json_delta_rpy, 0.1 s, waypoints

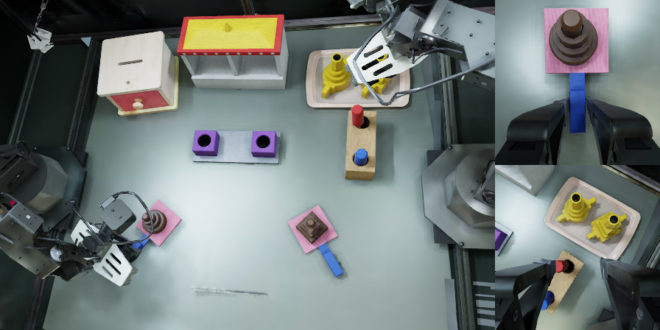R 165 -267 221, 37 21 -90, 49 -87 -1, 44. L -131 213 31, 27 -21 -94, -59 -81 1, 18. Camera -241 -192 854, 33 20 -92, 7 -98 -18

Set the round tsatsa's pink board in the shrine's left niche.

{"right": {"position": {"x": 0.0, "y": -0.1, "z": 0.0}, "rotation": {"roll": -0.1, "pitch": -0.1, "yaw": -0.5}, "grip": 0.69}, "left": {"position": {"x": -1.8, "y": -4.2, "z": 17.9}, "rotation": {"roll": -1.1, "pitch": 0.6, "yaw": -0.2}, "grip": 0.06}}
